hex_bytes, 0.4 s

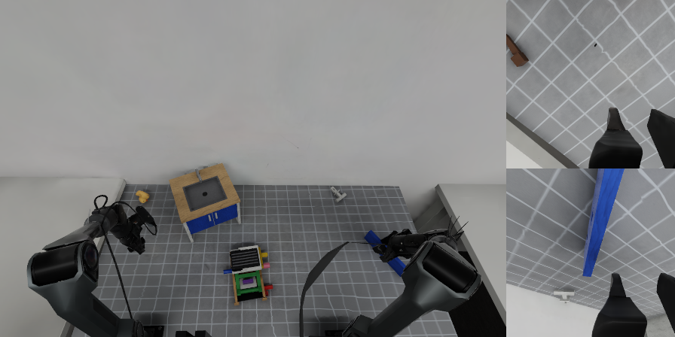R 433 866 362, -28 89 36, -77 1 -64, 39. L -394 877 371, 1 100 2, 69 1 -72, 31. Camera 965, 0 78 63, 100 0 0

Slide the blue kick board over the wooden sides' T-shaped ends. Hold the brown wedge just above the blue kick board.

9876627748C37979129A09155808568078045A5B2E
